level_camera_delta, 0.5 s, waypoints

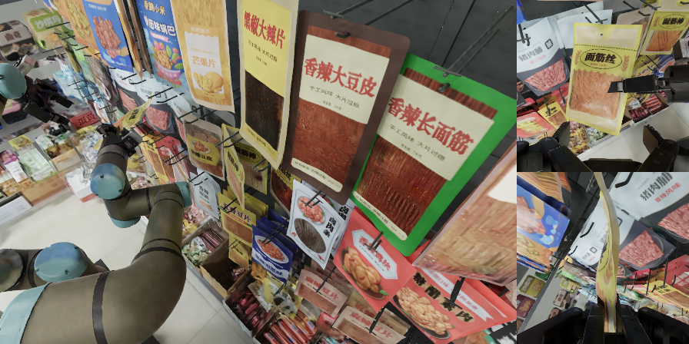R -445 613 746, -28 23 93, 53 85 -5, 11. L -557 533 723, 57 80 19, 33 -1 -94, 88. Camera 1816, 0 73 68, 100 -1 0

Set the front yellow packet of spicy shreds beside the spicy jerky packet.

R522494516500500500489 L500500500501501501500
